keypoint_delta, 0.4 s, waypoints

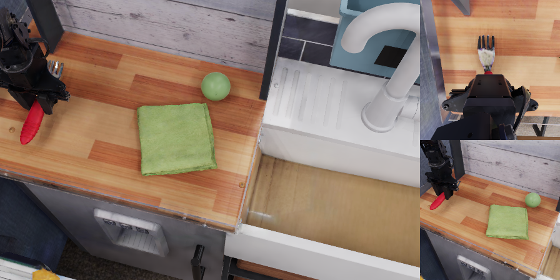R -234 569 342, -1 100 0, 97 1 -23, 19. Camera 744, 0 90 45, 100 0 0

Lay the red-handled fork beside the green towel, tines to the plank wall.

R500514500518500496482500504
